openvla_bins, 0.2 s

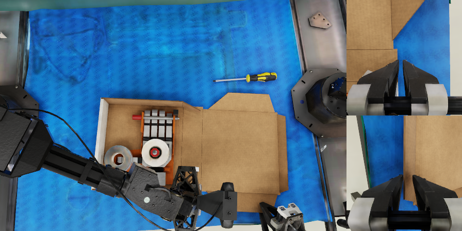R 237 246 705, -33 -44 84, 3 -89 -45, 12. L 54 212 706, 29 21 93, -5 98 -21, 0. Camera 771, 0 -21 -98

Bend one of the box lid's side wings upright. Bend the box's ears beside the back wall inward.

128 128 127 128 128 127 0 122 115 132 128 128 128 0
